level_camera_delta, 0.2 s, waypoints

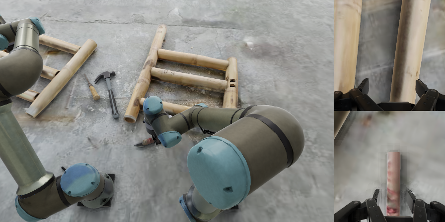R -40 927 402, 0 100 0, 33 0 -94, 54. L -754 835 797, 0 100 0, 25 0 97, 87. Camera 952, 2 85 52, 100 -2 0

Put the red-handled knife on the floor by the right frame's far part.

R500506499500500500500 L500500500500500500501
